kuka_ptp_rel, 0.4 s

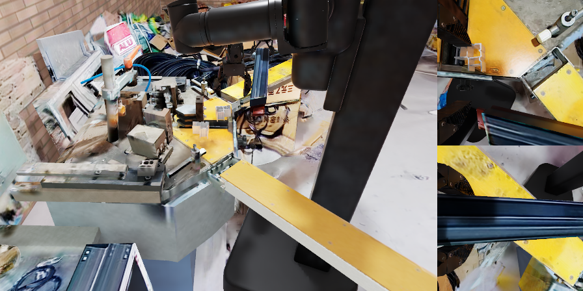R joints -71 -85 107 -56 -14 -50 60, 259 -569 50, -8 32 -94, 98 21 -1, 71. L joints 97 171 80 -100 140 58 62, 262 -77 88, 4 -10 -99, -91 -42 1, 90. Camera -61 952 643, 28 -75 -60, -94 -35 1

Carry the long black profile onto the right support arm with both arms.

R: PTP_REL {A1 2.25, A2 1.21, A3 1.40, A4 7.33, A5 -3.10, A6 -5.16, A7 -0.88}
R: GRIP(49.8)
L: PTP_REL {A1 0.40, A2 1.09, A3 -1.52, A4 5.25, A5 -1.28, A6 2.83, A7 -2.66}
L: GRIP(90.8)
